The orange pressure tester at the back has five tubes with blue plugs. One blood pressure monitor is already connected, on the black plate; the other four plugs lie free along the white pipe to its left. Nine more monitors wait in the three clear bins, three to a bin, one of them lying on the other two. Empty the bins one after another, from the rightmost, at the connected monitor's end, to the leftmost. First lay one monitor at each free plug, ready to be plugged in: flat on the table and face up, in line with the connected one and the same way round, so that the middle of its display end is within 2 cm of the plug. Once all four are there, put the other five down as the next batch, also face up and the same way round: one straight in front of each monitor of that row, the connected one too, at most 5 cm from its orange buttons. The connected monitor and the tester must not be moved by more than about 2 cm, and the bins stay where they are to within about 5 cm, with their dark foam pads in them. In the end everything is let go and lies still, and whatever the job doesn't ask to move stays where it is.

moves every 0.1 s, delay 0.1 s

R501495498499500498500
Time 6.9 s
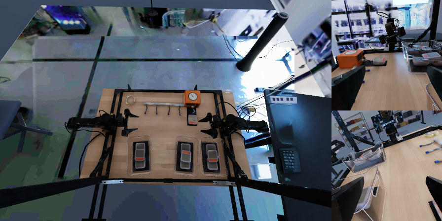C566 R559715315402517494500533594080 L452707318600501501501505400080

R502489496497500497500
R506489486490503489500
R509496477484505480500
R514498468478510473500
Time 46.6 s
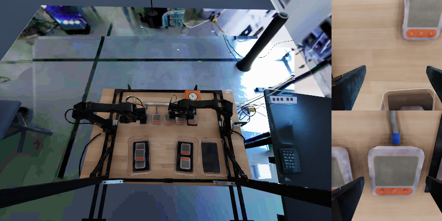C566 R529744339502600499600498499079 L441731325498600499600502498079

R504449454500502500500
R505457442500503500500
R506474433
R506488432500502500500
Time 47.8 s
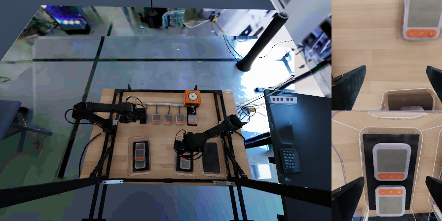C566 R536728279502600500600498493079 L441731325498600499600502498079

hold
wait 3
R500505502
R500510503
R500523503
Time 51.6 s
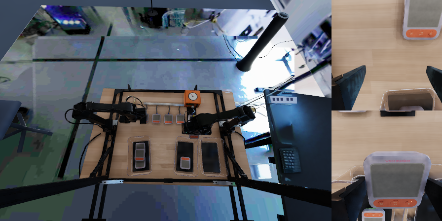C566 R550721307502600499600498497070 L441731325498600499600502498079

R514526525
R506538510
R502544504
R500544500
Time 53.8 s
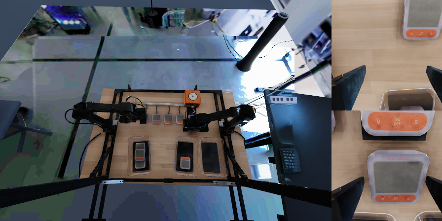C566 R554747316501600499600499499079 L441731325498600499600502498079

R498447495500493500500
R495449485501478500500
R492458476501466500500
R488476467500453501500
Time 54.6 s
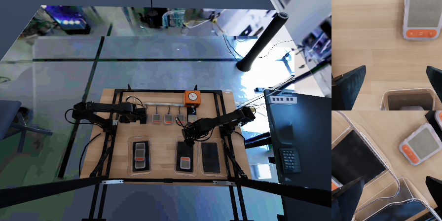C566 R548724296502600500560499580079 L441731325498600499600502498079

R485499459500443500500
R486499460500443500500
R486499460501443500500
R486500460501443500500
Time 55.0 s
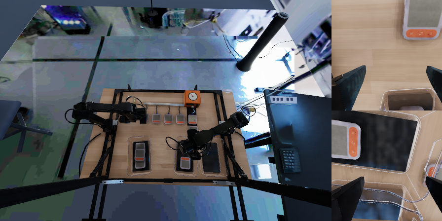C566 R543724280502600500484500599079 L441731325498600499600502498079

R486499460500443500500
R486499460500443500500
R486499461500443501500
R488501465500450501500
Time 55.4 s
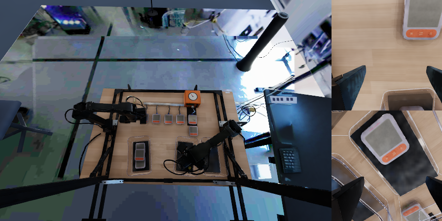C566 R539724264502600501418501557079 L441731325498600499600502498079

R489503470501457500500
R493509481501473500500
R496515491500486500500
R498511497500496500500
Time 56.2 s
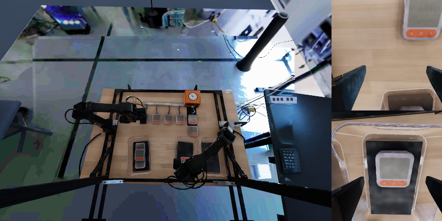C566 R535728253501600501400501507079 L441731325498600499600502498079

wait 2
R500505504 L501494497
R500510507500502500500 L501487493
R499522507 L504482477
R499532507 L506481462
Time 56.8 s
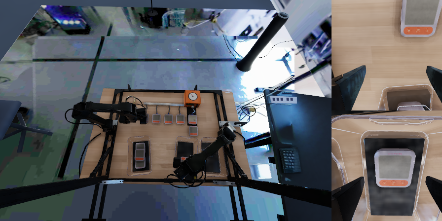C566 R535731255501600501400501508079 L442727323498600499600502497079

R500533503 L508487446500499500500
R499527501 L510495438
R499516500 L511500433500498501500
R500510500 L512500432
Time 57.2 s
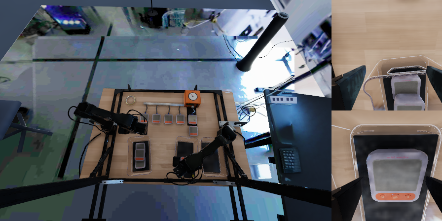C566 R535743256501600500400501509079 L446723301498600500600502499079

R500503500500501500477 L511500433499498500500
R499502500500501500477 L511499435
R499500500500500501486 L509501449
R500500500500500500488 L507502461
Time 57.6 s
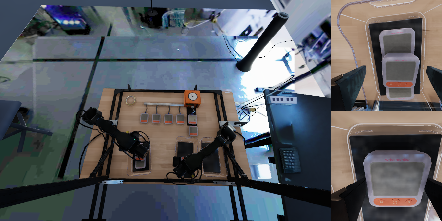C566 R535744256501600501400501510070 L451723275498600500600502501079

R500487500500500500488 L504506480
R500474500499500501488 L502507491
R500458500 L501505499
R500449500
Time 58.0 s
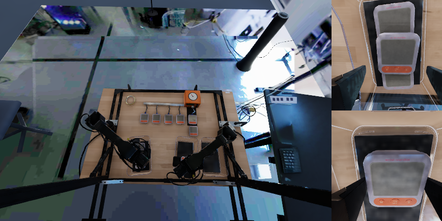C566 R535737256500600500400500510070 L453725268498600500600502501079

R499454499499500502490
R501464501
R499482500
R499493500
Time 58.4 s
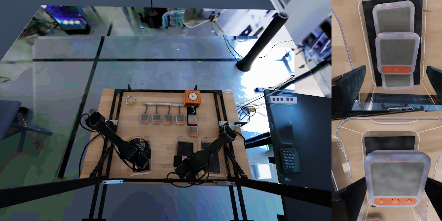C566 R535721256499600499400499510070 L453726268498600500600502501079

hold
hold
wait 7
R500500502500502500490 L502502501500499500500
R500499504500505500490 L503506503
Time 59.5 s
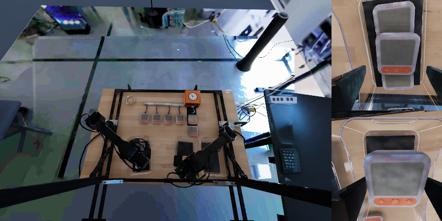C566 R535720256499600499400499510070 L453726268498600500600502501079

R500499514499519499490 L503516504
R500499522499531499490 L503525503
R499501531499545499490 L502525501
R498501536499553499490 L501522500
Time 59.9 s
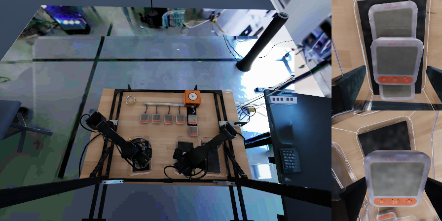C566 R535720262500600499408500540070 L454733269498600500600502502079

R498501538498557499490 L500514500
R498500540499557498490 L500507500
R499499539499557499490 L500503500500499500477
R500501539499557499490 L501502500500499500477
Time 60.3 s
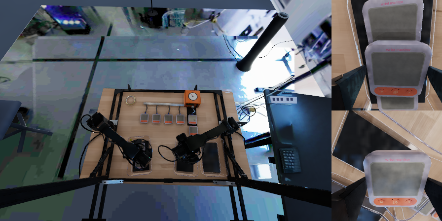C566 R533720277500600500464500593070 L454738269498600500600502502075

R499500539499557499490 L500500500500500500485
R498501539499557499490 L500498500500500500487
R498500539499557499490 L500486500500500500487
R499500539499557499490 L501472500499500499487
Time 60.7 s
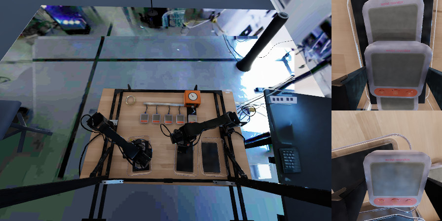C566 R531720293501600499542500591070 L454737269498600500600502502070

R499500540499557499490 L500461500
R499500539499557499490 L500457500
R499501534500551500490 L500469500
R500503530500544500490 L500482501
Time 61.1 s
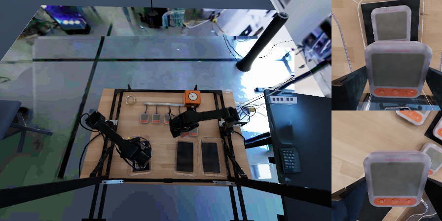C566 R530720309502600499594499534070 L454723269498600500600502502070

R500516519500527499490 L500494500
R499528510500515500490 L500497500
R500540503500505499490
R499545501
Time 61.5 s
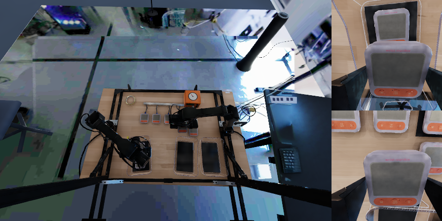C566 R529728316502600499600498500070 L454720269499600500600501503070

R501544500
R500541500
R500531500
R500525500
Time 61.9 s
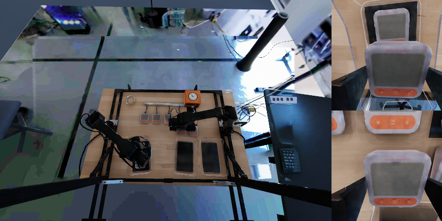C566 R529744316502600499600498498070 L454720269499600500600501503070

R500515500
R500510500
R500504500
R501502500
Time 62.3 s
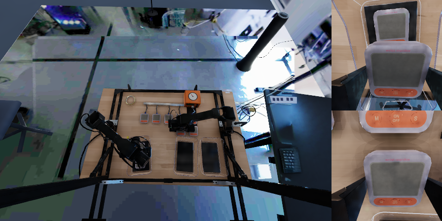C566 R529750316502600499600498498070 L454720269499600500600501503070

hold
hold
hold
R501499500500500500514
R501499500500500500511
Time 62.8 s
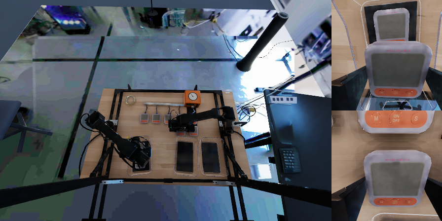C566 R529750316502600499600498498070 L454720269499600500600501503070

R500499500500500500509 L503500502
R500499500 L505501505
R501486500 L517500516
R502474500 L528500526501501500490
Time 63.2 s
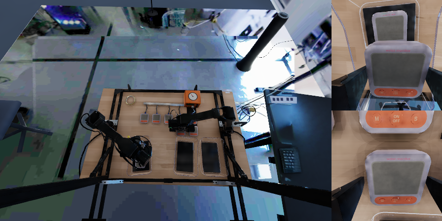C566 R529749316502600499600498498079 L456720271499600500600501503070

R511459499 L540500537
R521451499 L546500543
R539456499 L550501547500501500490
R555466498 L550501546500502500490
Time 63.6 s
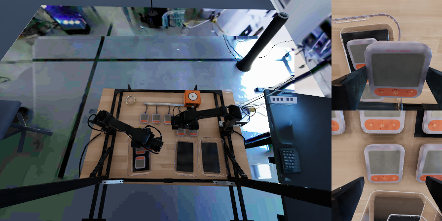C566 R535733316502600499600498499079 L472720286499600500600501502070

R564484498 L551511547
R567495498 L551522547501502500490
R556502498 L549536544
R545501498 L546542541
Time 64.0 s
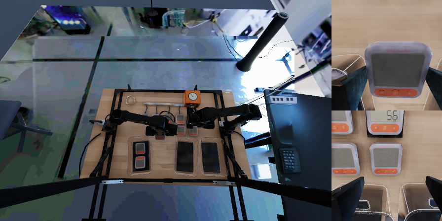C566 R560726316502600499600498499079 L492727305498600500600502500070

R526501499 L534543531
R513501500 L524542521500501499490
R504500500 L512534509
L504528503
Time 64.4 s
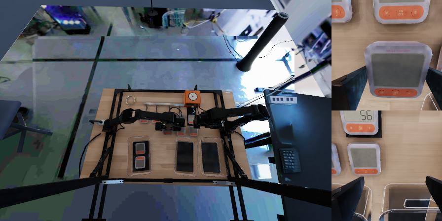C566 R569726316502600499600498499079 L504744317498600500600502499070

L500517500
L500511499
L500505500
L500502500
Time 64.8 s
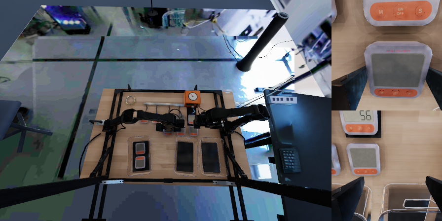C566 R570726316501600499600498499079 L504750317498600500600502498070

L499502500
L500502500
L499502499
L500502499
hold
L499502500
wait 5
L499501500500500501514
L500500499500501501510
L501499500500500500508
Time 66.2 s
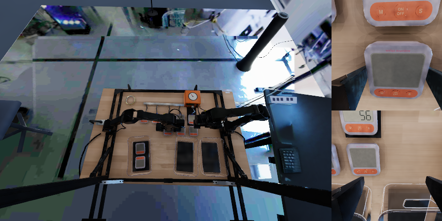C566 R570726316502600499600498499079 L504751317498600500600502498074

L500497500
L499485499
L498473499
L487456491
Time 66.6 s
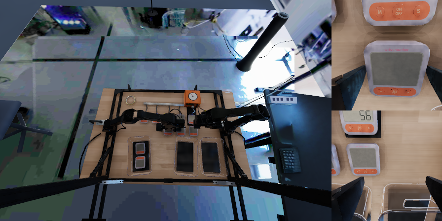C566 R570726316502600499600498499079 L504748317498600500600502498078

L477447485500498500500
L462449474500497500500
L451456467500496500500
L444475462500496500500
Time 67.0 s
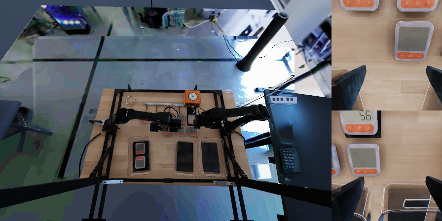C566 R570726316502600499600498499079 L493729309498600500600502501078

L443489461500496500500
L442499462500495501500
L443499461499495500500
L446499463499496500500
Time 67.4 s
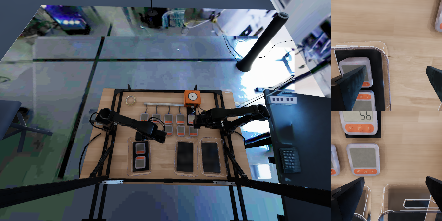C566 R570726316502600499600498499079 L471724293497600500600503507078

L449499465500497500500
L462507474500497500500
L474516482
L488512492
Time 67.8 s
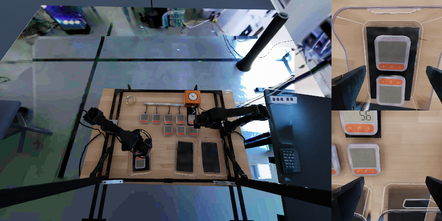C566 R570726316502600499600498499079 L453726280497600500599503512078

L496503497
hold
hold
hold
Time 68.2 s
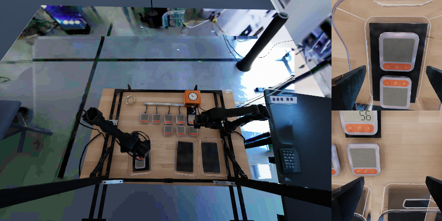C566 R570726316502600499600498499079 L451728279498600500599502512078

hold
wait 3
L502505502
L504510503
L503523504
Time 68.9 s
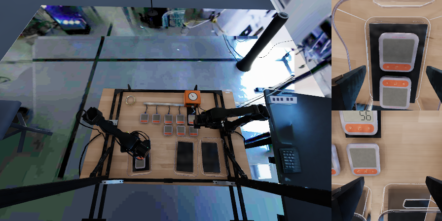C566 R570726316502600499600498499079 L452729279498600500599502512078

L503533502
L502534502
L500529500
L500517500
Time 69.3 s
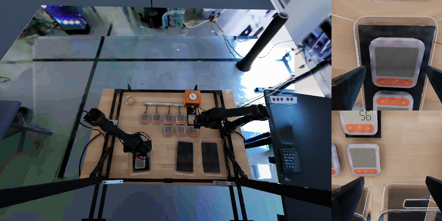C566 R570726316502600499600498499079 L453740280498600500599502512078

L500509500
L500504500500500500477
L500503500500500500477
L500500500500500500486
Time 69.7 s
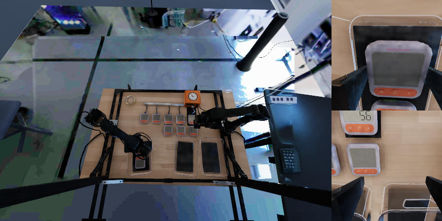C566 R570726316502600499600498499079 L452744280498600500599502512070

L500500500500500500486
L500487499500500500486
L500474500
L500457500
L499450501
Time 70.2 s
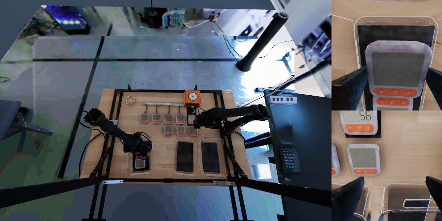C566 R570726316502600499600498499079 L453737280498600500599502512070

L500454500
L499464501
L500481500
L500494500
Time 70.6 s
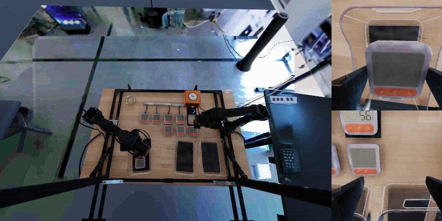C566 R570726316502600499600498499079 L453721280498600500599502512070

hold
hold
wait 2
L502500502
L504501506
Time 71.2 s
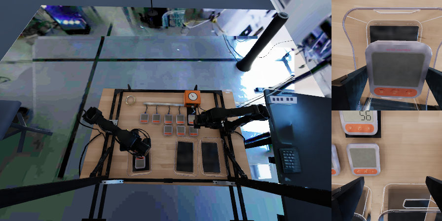C566 R570726316502600499600498499079 L453720280498600500599502513070

L514500519500502500490
L522500530500504500490
L533499544500505499490
L539499551500506499490
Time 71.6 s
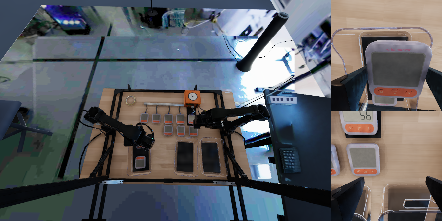C566 R570726316502600499600498499079 L459720289498600500600502509070

L541499555500506500490
L539499553501506500490
L532506543501505500490
L525512534500504499490
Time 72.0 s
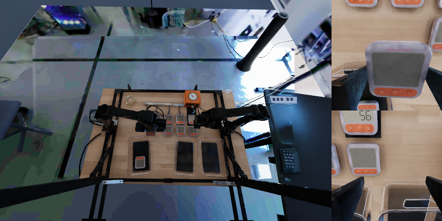C566 R570726316502600499600498499079 L474721311497600500600503501070

L514527518
L507538508
L502546501
L502545500
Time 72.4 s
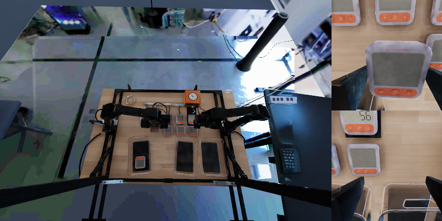C566 R570726316502600499600498499079 L479733318497600500600502498070

L500538500
L500532501
L501522500
L501515500
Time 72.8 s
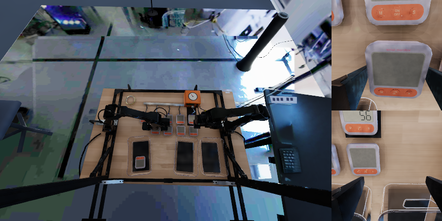C566 R570726316502600499600498499079 L479747318498600500600502498070

L501507499
L500504500
L499502500
hold
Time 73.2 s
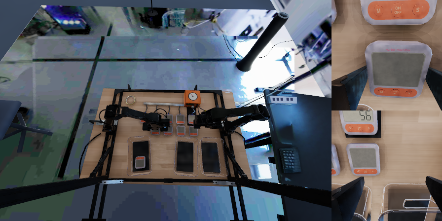C566 R570726316502600499600498499079 L479750318498600500600502498070

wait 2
L499502500
L499501500500500501514
L500500500500500501510
L500499500500500500508
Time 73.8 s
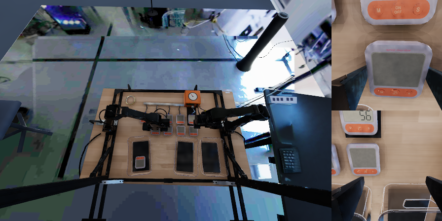C566 R570726316502600499600498499079 L479750318497600499600503498074

L501497500
L499485499500502500500
L499473497500504500500
L495456488501517499500
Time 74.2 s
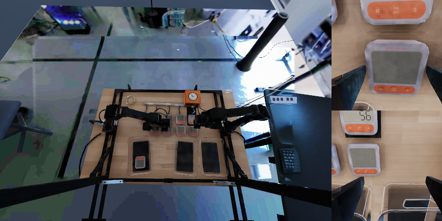C566 R570726316502600499600498499079 L479747317497600500600503497078

L491447480501529499500
L486449469500543499500
L483457463500551500500
L482475459500556500500
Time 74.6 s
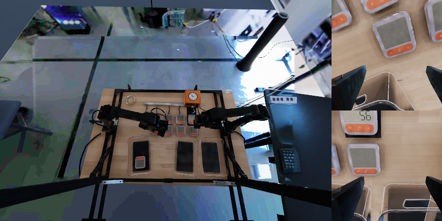C566 R570726316502600499600498499079 L475728308497600501589503454078

L482488458500557500500
L482497458500557499500
L482499458500557499500
L483499459500557499500
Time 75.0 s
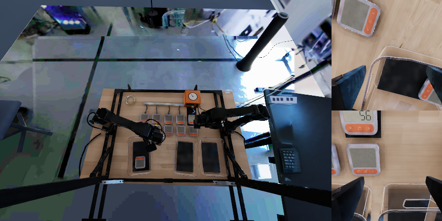C566 R570726316502600499600498499079 L469724291498600501528502404078

L482499458501557499500
L483498458500557499500
L483499458500557499500
L483499459500557500500
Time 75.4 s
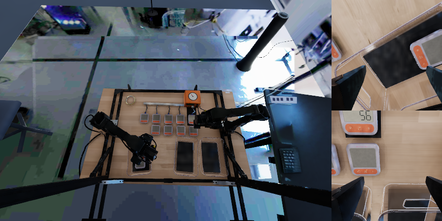C566 R570726316502600499600498499079 L462724274499600502451501413078

L482498458500557499500
L484500463500550499500
L486502468500544499500
L492508479500528500500
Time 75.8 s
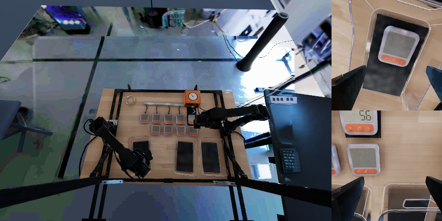C566 R570726316502600499600498499079 L456724258499600502405500470078

L496513488500516500500
L499509496500505500500
L500503499
hold
